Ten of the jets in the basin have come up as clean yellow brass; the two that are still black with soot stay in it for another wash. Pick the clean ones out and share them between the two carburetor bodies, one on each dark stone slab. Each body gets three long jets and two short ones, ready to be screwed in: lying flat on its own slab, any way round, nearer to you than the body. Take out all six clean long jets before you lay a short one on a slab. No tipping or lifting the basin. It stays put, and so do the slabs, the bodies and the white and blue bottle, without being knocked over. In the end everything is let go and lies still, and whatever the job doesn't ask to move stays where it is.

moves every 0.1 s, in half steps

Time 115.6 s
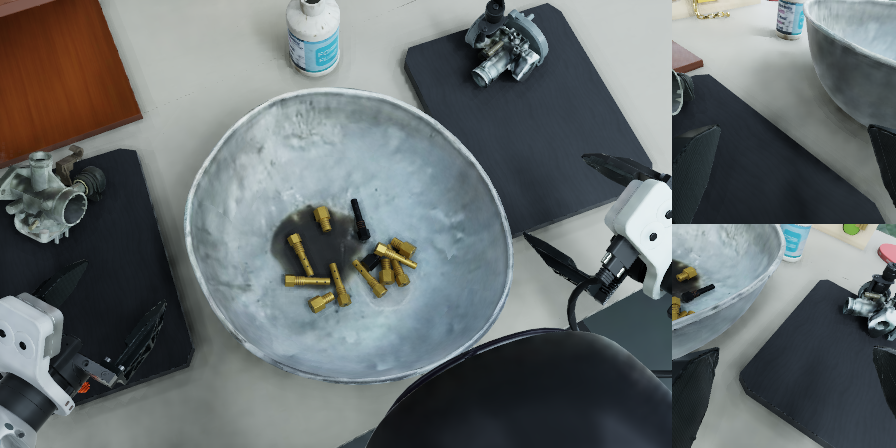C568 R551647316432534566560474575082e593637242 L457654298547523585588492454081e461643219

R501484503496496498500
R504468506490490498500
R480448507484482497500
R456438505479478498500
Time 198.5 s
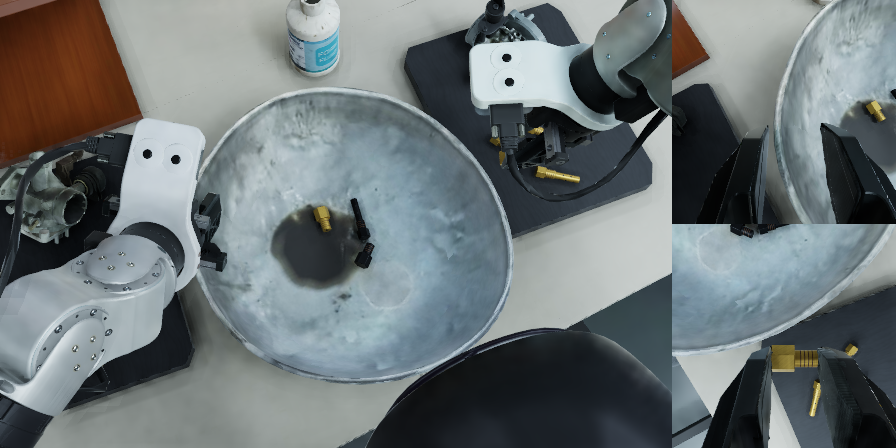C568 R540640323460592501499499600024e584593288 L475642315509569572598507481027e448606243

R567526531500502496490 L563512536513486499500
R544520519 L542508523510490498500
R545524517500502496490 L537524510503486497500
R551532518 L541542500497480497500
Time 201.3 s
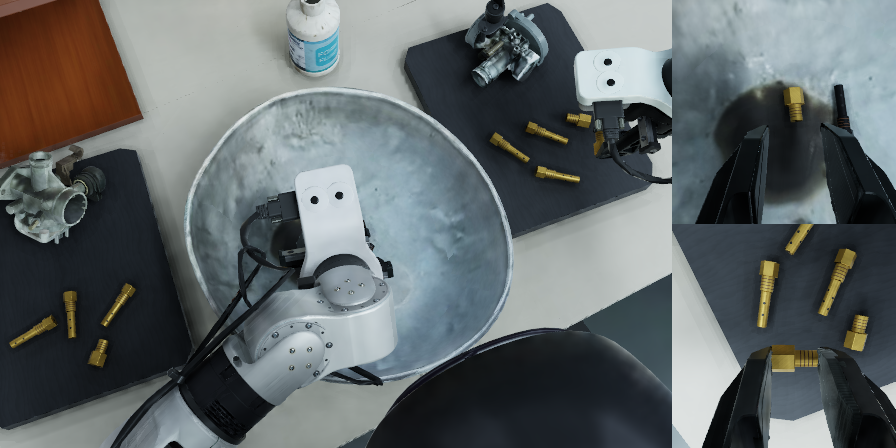C568 R566659335466594501501499600024e584603289 L501663314487573567598501519027e471636255

hold
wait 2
R502508501 L496510509
R505516504498498499490 L493520521
R504524506 L488528528
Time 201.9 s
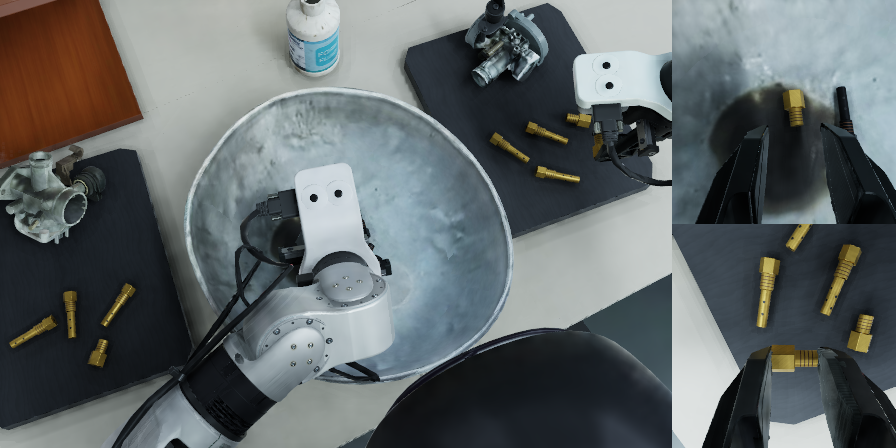C568 R566661335466594500501500600024e583604290 L500666316487573567598501518027e471636256

R504524506 L487528531
R505522504 L489526530
R500520504 L493524527
R500516504 L492518518
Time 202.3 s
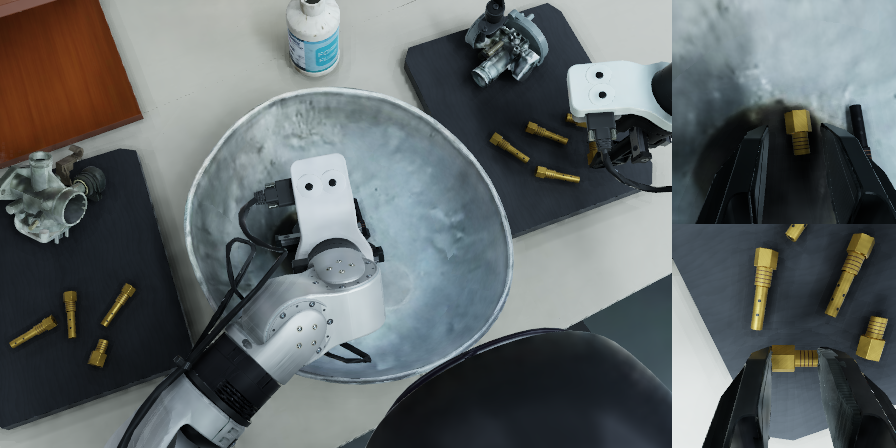C568 R567665335466594499500501600024e582607291 L499670320487573567598501518027e472636257

R500514504500500500490 L493512510
R499510502 L495504507
R499508502 L498502504
R502504501500500500514 L497502501500498500473
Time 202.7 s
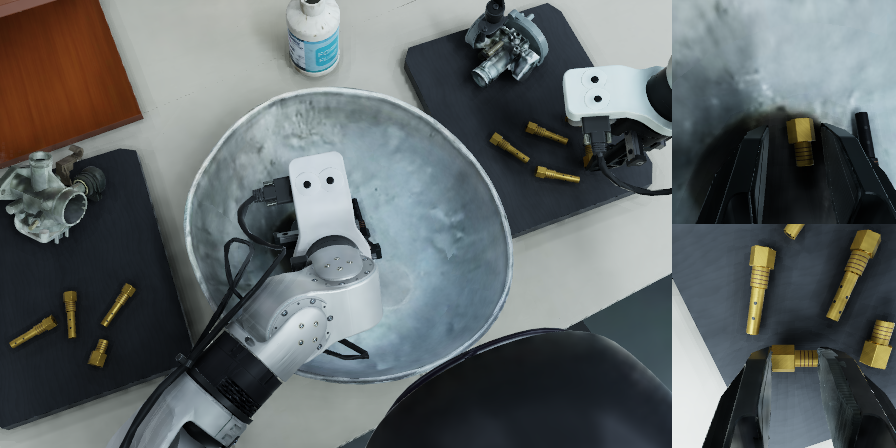C568 R566667335466594499500501600024e581608291 L499671321487573567598501519021e473636257

R502502501500500500511 L497502501500498500473
R499500502500498500508 L497502501500498500487
L498502499500498500487
L498502499500500500487
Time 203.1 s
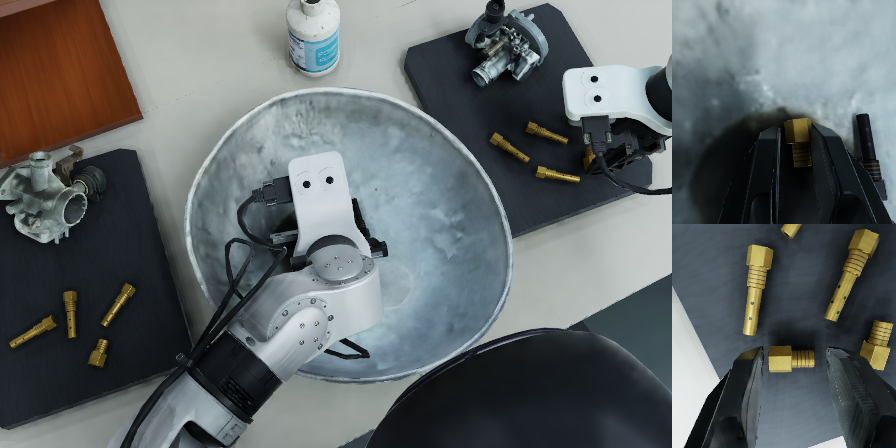C568 R566667336466594499500501600033e581609292 L499671321486573567598500519015e473636257

hold
R503488499 L501484492503504499490
R504476500 L500466485504508500490
R508456501500500504500 L492440477510514498490
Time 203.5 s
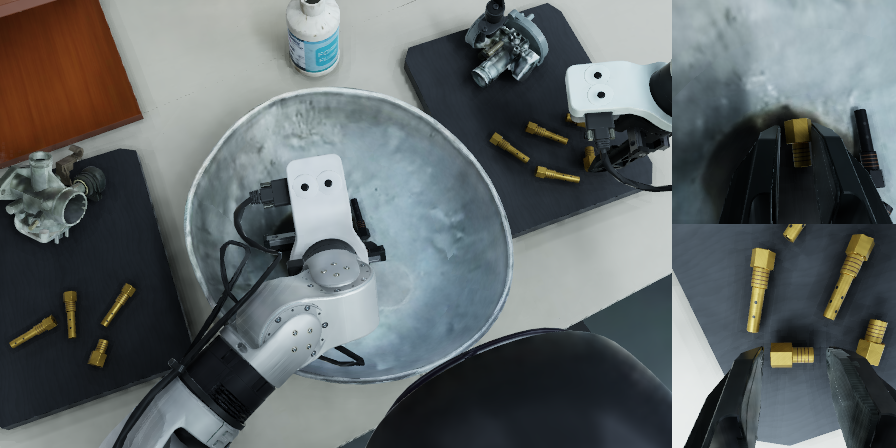C568 R567665336465594498499502600033e581607291 L498668320488571569599501516015e470635255

R511444500501502509500 L487426475515518496490
R511436500500500520540 L472416475517520496490
R505430504502500527540 L466414477517522496490
R502448505503500523534 L470434485512518497490e461484470
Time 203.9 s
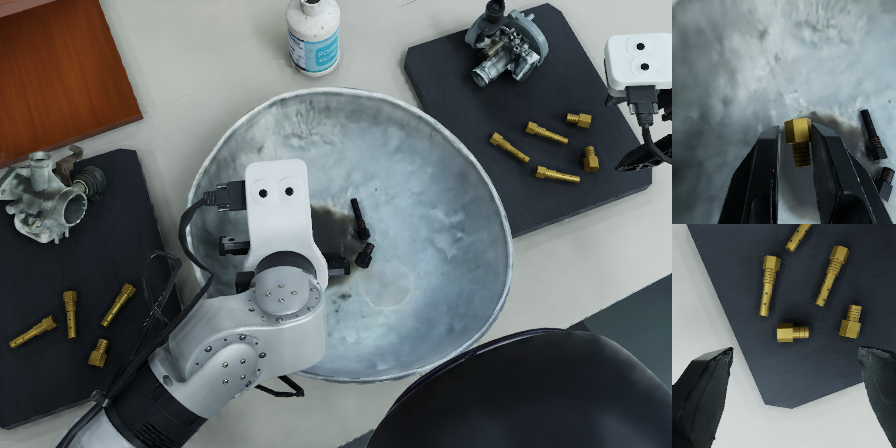C568 R569655335456590498500502600071e583605290 L491656316495565576600501506015e460631250

R498468504504500517515 L484454491509512495490e481496479
R497480503502500510505 L491470496506506496490
R501486503501500507500 L486476498505504498490
R502488501501500507500 L488482497
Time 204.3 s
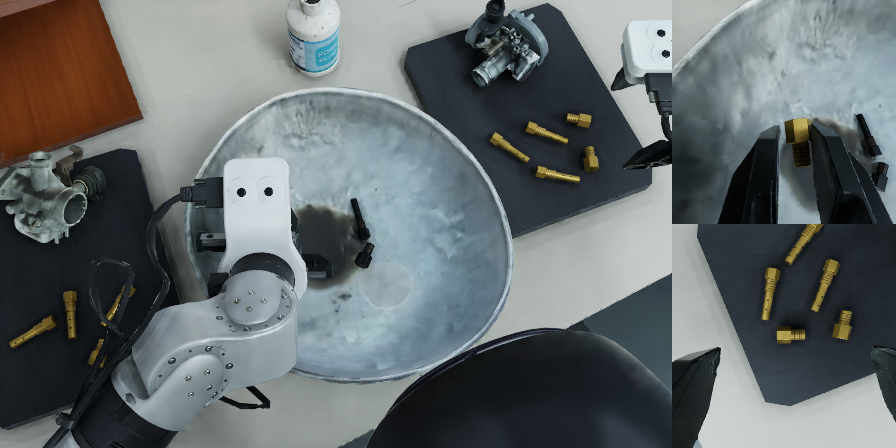C568 R569652336451587498500502600080e582605291 L489651315499562578600499502015e458630248

R499488502501500507500 L488484497
R500490500499500506500 L488484497503502497490
R501492503 L490484498
R497496501 L494488499e500506496
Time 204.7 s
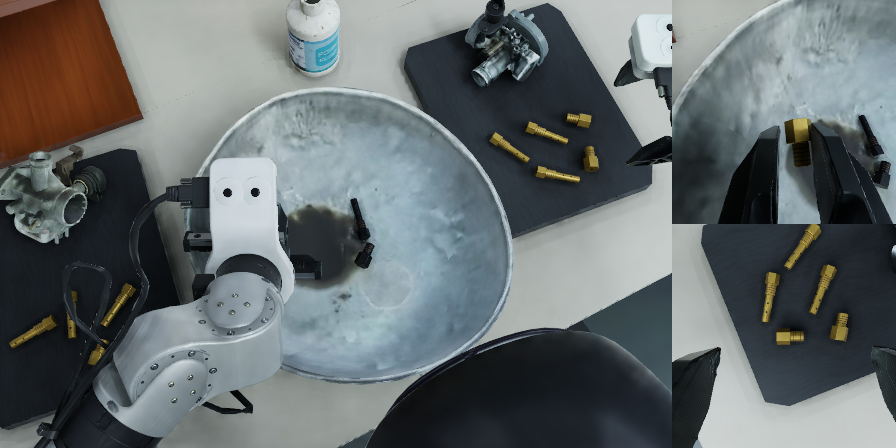C568 R569650336449586498500502600080e582606291 L487649314501561579600498500015e456629246

L496492500e503508497
R497496501 L496494500
L495492502
L495494502
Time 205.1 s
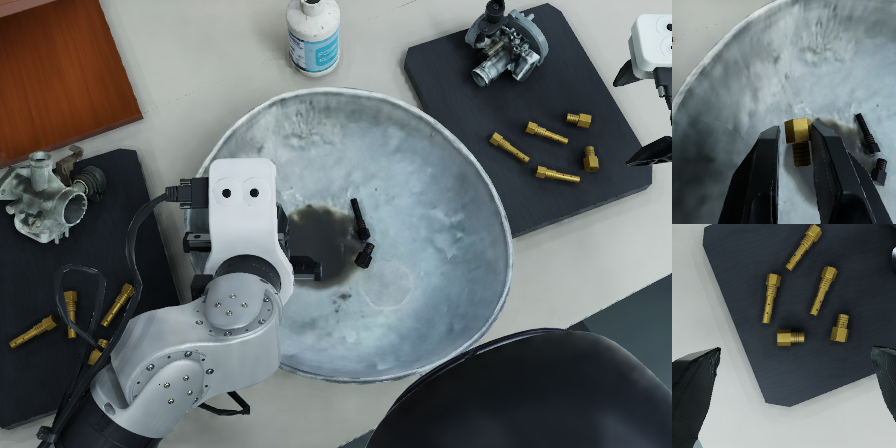C568 R569650336449586498499502600080e582606291 L488649314502562579600497499015e457630246

L497496503
L497496501
L497498501
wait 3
L475482493504504502490
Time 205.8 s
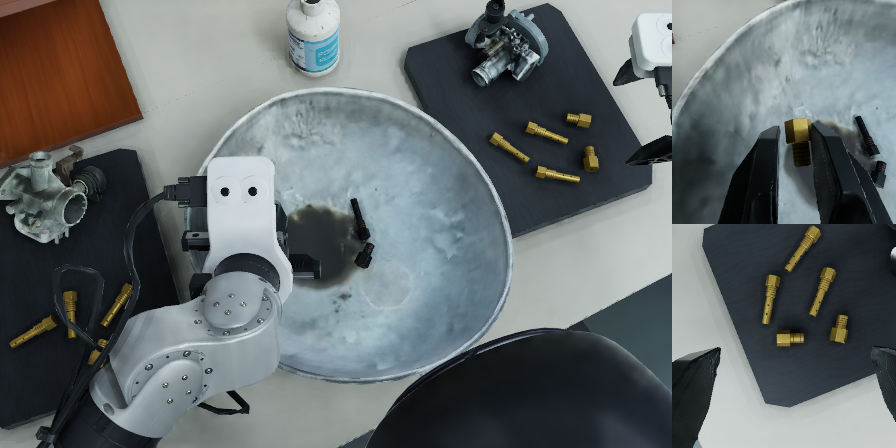C568 R569650336448586498500502600080e582606291 L487648314502561579600498500015e456630245

L451464488506508501490
L440458478507510499490
L446462473504512495490
L449466472504510495490
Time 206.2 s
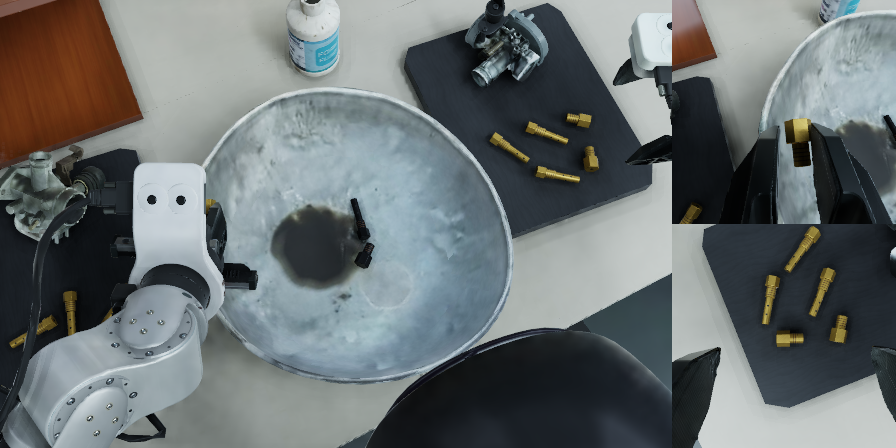C568 R569650336448586498500502600080e582606291 L474642310503558581600499496015e449624237

L447480466500508496490
L445496461497506497490
L444504458496506498490e490488441
L443510460496504500490e496492444
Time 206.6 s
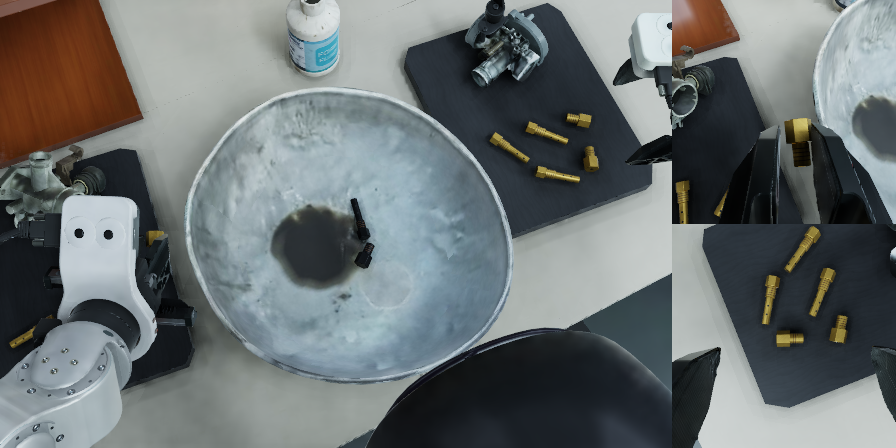C568 R569650336448586498500502600080e582606291 L465643303508561579600497493015e446620225

L441516459495502502490
L437520460493500501490
L440526461493500501490
L440526461495500502490
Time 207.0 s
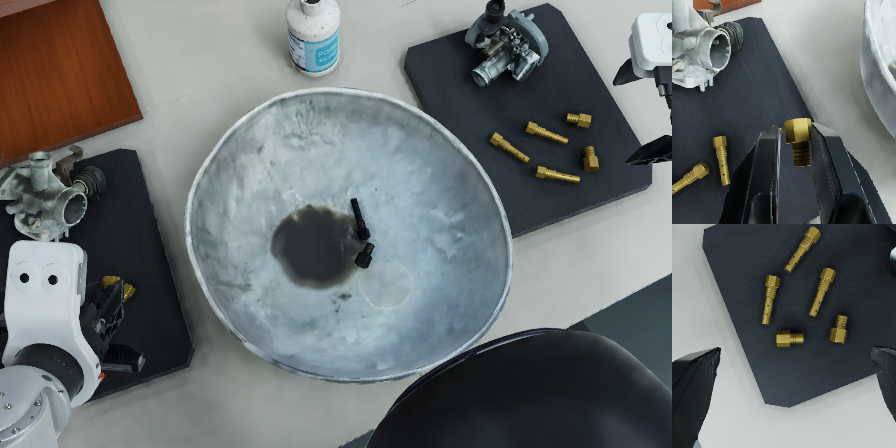C568 R569650336448586498500502600080e582606291 L455648294508566575600497492015e446617216

L443528460495500502490
L441528459494500504490
L441530459494500504490
L443530460494500504490
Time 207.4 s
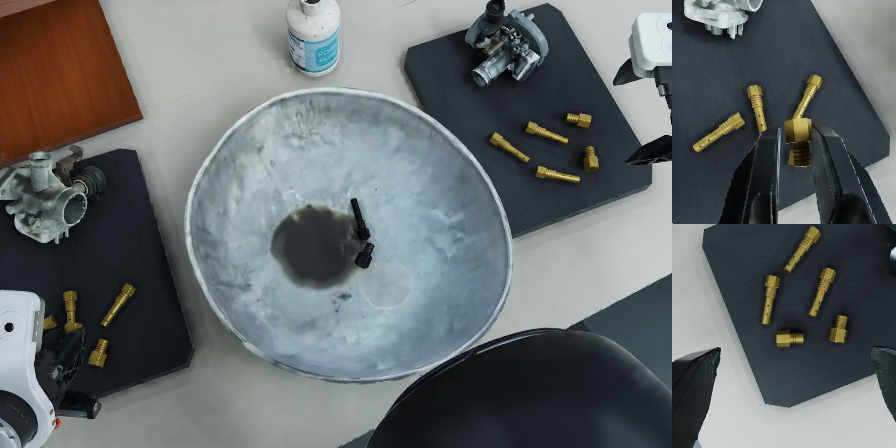C568 R569650336448586498500502600080e582606291 L446655286508570571600497491015e447615210

L460518476
L471520487498502504490
L476526490498504504490
L476536485495502502490
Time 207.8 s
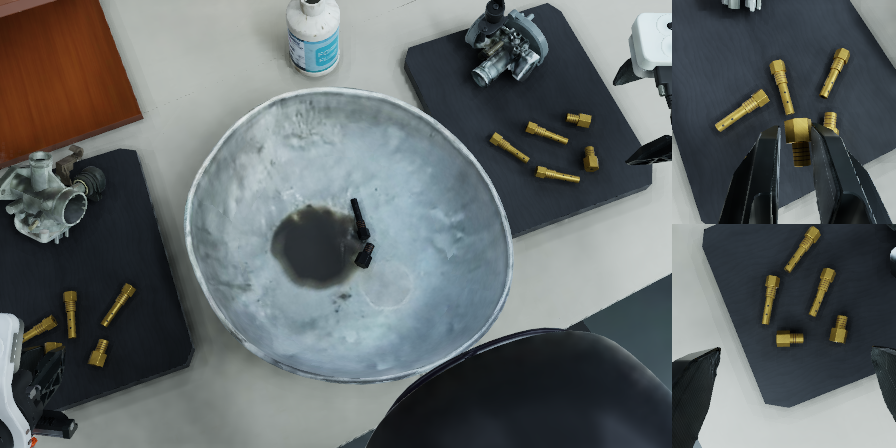C568 R569650336448586498500502600080e582606291 L441659283509571570599498490015e448615208

L480532487495502502490
L483528488
L486520492
L490516498499502502490
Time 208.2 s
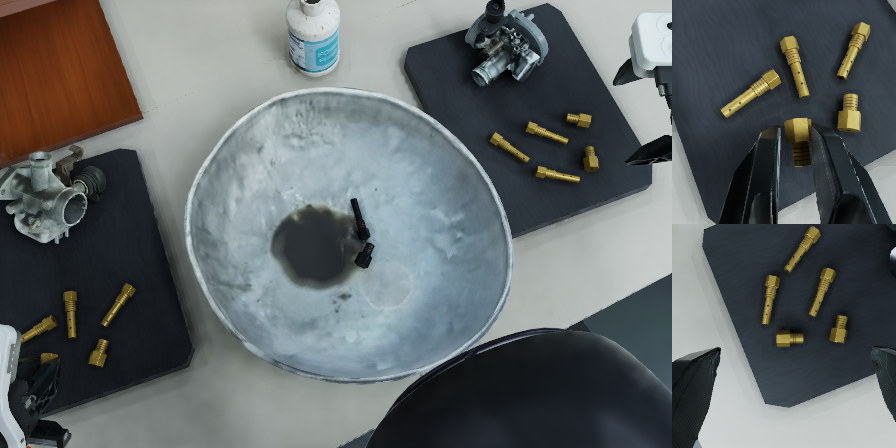C568 R569650336448586498500502600080e582606291 L439664282509572569599499488015e448617209

L495514502
L498516506
L498518504
L497516503497502501490
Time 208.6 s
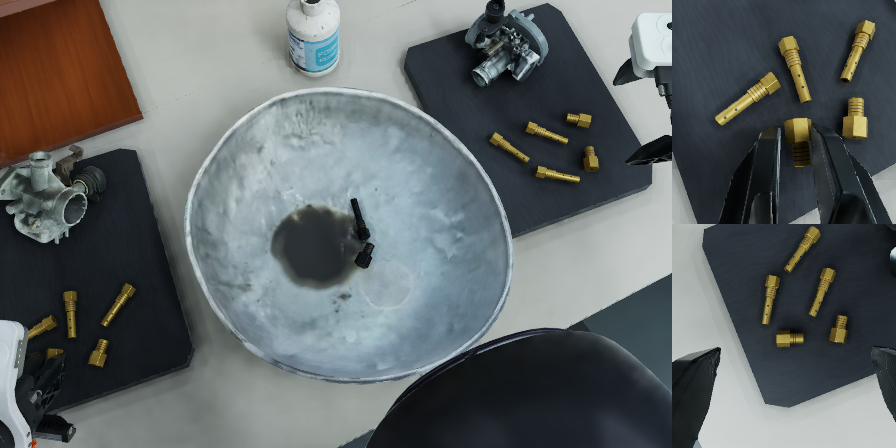C568 R569650336448586498500502600080e582606291 L440666284510572569599499487015e448619210

L494512499
L495506496
L498504495
L497502497
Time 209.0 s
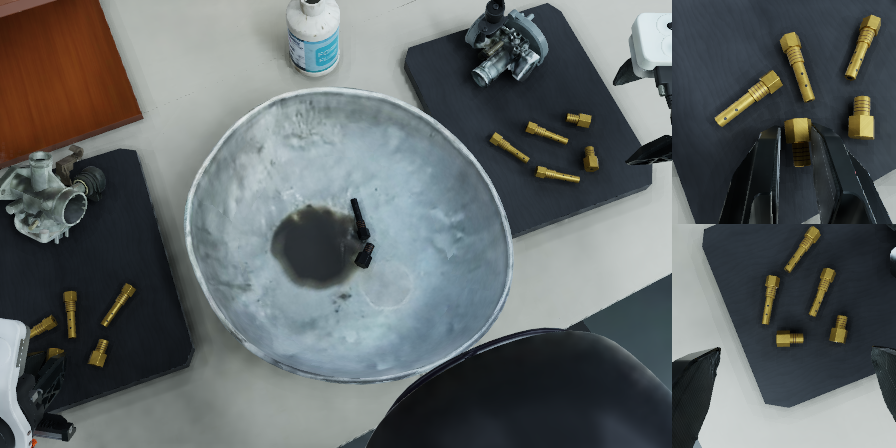C568 R569650336448586498500502600080e582606291 L439667284510573568599500486015e448620211

L497502497
L497502497
L497502497
L499500497498498499514
L498500499500498500512
L500500500500500500509
hold
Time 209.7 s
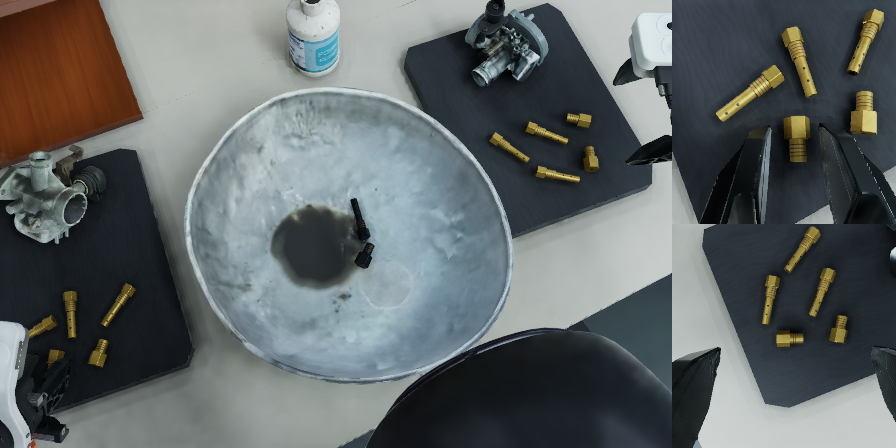C568 R569650336448586498500502600080e582606291 L439667283510573568599500486025e448619211

hold
hold
L500488496
L499476491
L499458487507500499500
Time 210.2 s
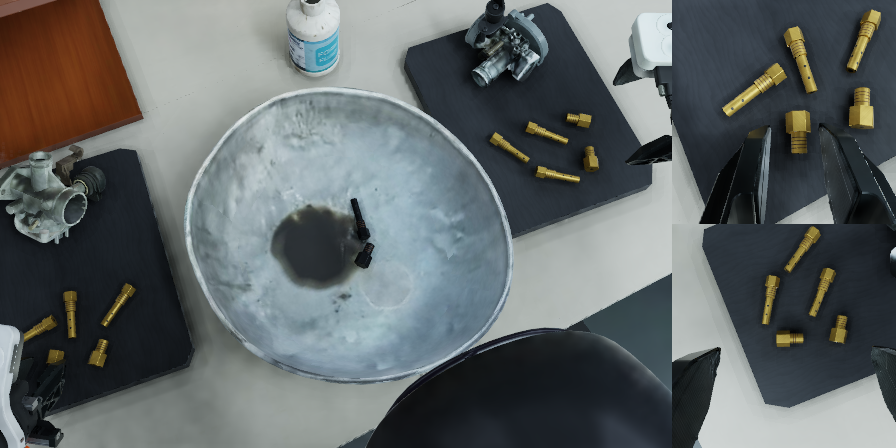C568 R569650336448586498500502600080e582606291 L438665282509573568599500487025e448617209

L500444485512500497500
L500434485521500496540
L501426492530500496540
L501430498532502496540
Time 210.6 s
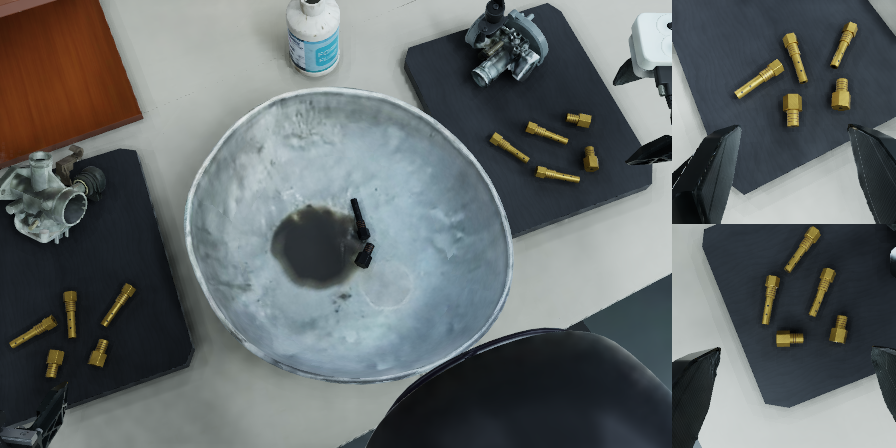C568 R569650336448586498500502600080e582606291 L438657276510567573599499488064e450611202

L499434506533502499523
L499454508522502501510
L500478504512500498500
L498490504
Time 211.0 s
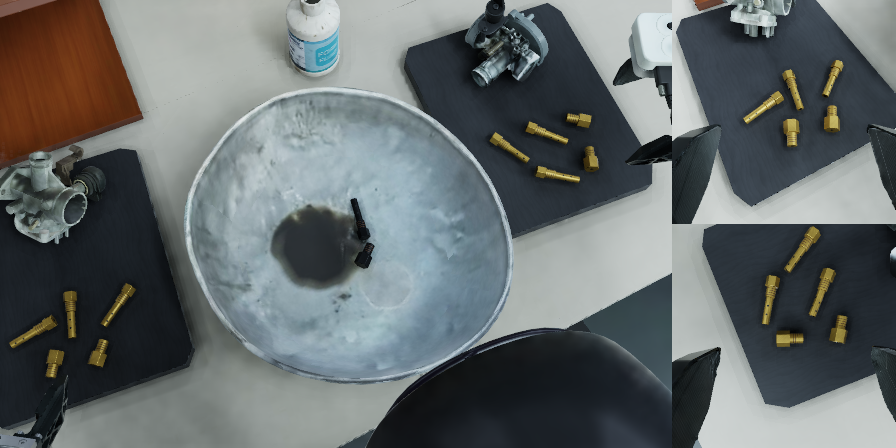C568 R569650336448586498500502600080e582606291 L438651277511558580599500487080e451610199

hold
hold
hold
hold
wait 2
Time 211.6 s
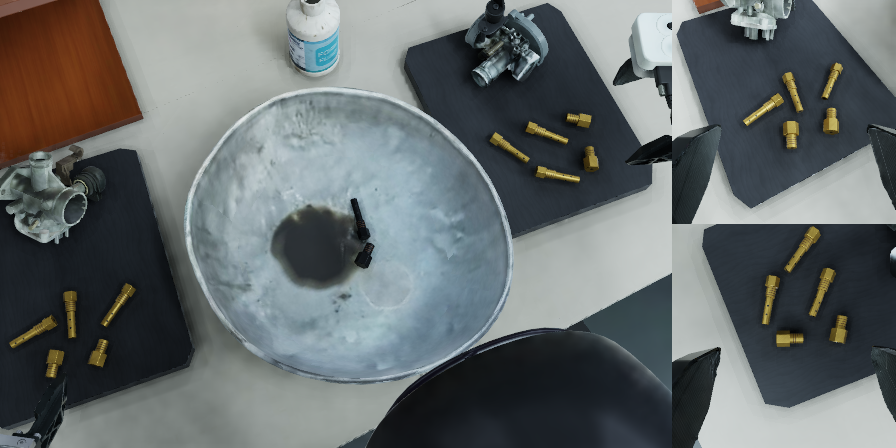C568 R569650336448586498500502600080e582606291 L438650277511558581599500487080e451611199

hold
hold
hold
hold
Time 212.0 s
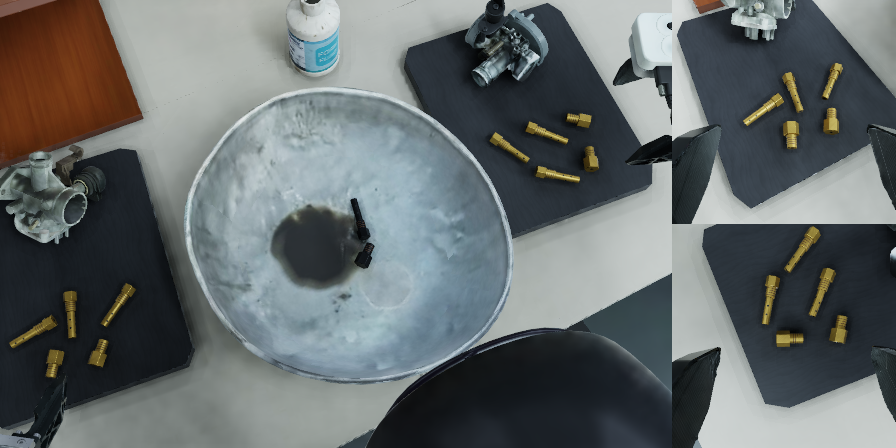C568 R569650336448586498500502600080e582606291 L438650277511558581599500487080e451611199

hold
hold
hold
hold
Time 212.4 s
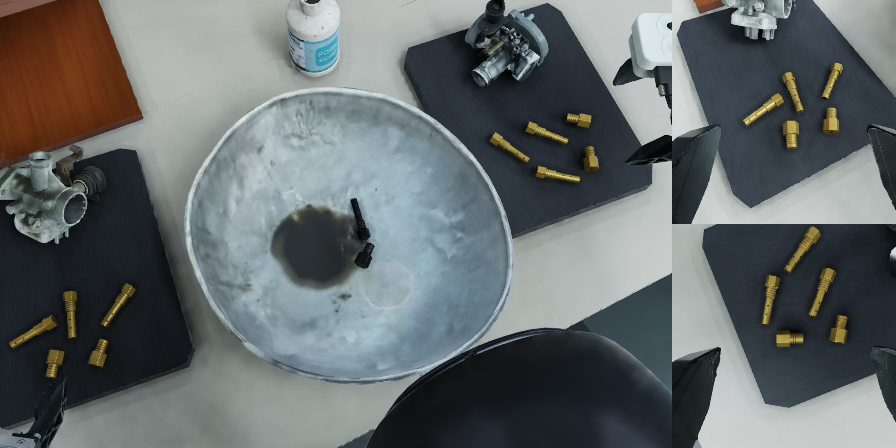C568 R569650336448586498500502600080e582606291 L438650277511558581599500487080e451611199

hold
hold
hold
